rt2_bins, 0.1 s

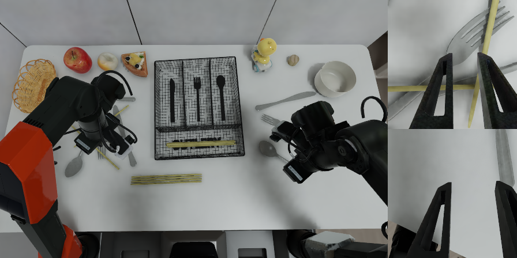R 220 -266 97, 0 0 -100, 63 -78 0, 26. L 298 250 54, -10 19 -98, -79 58 20, 14. Camera 147 1 699, 27 -1 -96, -2 -100 1

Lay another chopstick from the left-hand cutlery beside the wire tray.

0 128 128 128 128 128 128 183 128 135 127 128 131 124 216
